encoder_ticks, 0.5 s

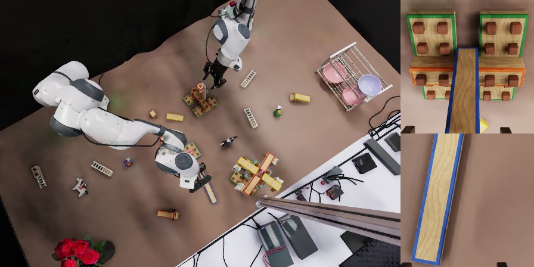R joints 9 41 17 -95 -22 142 35, 661 -229 90, 16 3 -99, 6 -100 -2, 65. L joints -68 -3 10 -148 -58 163 -98, 287 89 181, 3 -49 -87, 100 7 -1, 66. Camera 724 -233 1329, -19 12 -97, 53 85 0
2149,2515,2247,972,1800,3658,2442,65,1272,2015,2161,366,1391,3906,935,66

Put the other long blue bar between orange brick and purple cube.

2235,2517,2185,1000,1768,3667,2598,66,1272,2022,2161,370,1381,3908,945,66
